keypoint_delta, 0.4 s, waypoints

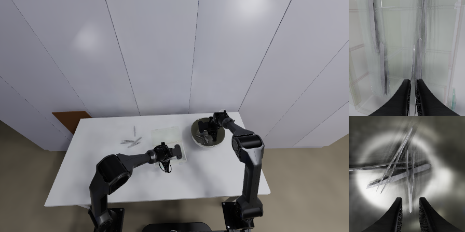R 217 864 545, -8 98 18, -3 -18 98, 18. L -67 863 374, -8 94 32, 16 33 -93, 6. Camera 913, -1 78 62, 100 1 0

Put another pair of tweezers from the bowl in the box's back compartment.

R500511502502500497501498506 L495512505500498506501502495
